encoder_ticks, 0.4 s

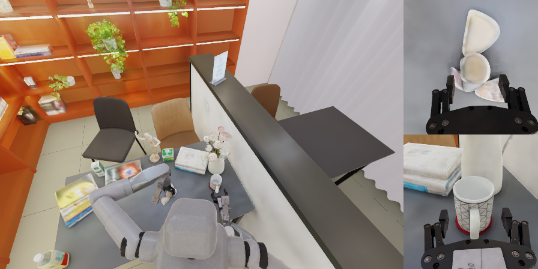R joints -20 49 -45 -132 22 -2 -48, 351 -129 123, 97 17 -16, 17 -98 1, 69. L joints -75 53 90 -106 27 -58 -73, 357 204 51, 0 0 -100, 38 93 0, 58. Camera -97 -16 1176, 66 2 -75, 7 -100 3
1825,2605,1534,550,2298,2026,1499,69,1196,2649,3070,837,2358,1392,1213,58

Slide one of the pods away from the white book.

1825,2605,1534,550,2298,2026,1499,70,1144,2647,3154,838,2404,1416,1291,56
